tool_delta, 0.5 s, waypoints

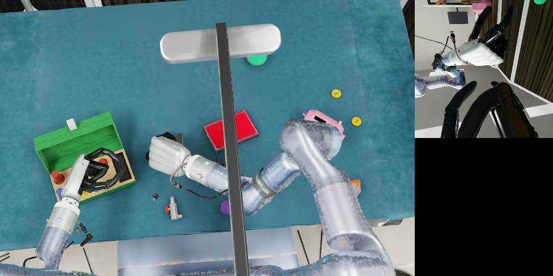R -90 1250 429, 6 94 33, -99 1 16, 73, tips -13 83 133, -24 142 146, -25 78 85, -39 80 71, -56 81 63. L -205 1156 365, 94 -18 29, -29 0 96, 21, tips 30 94 118, 54 116 139, 40 78 77, 54 79 64, 69 81 54. Camera 1331, 0 94 35, 100 0 0

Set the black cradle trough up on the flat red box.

R501509539489478478508t500501500i500500500 L500500500500500500507t500500500i500500500m500500500
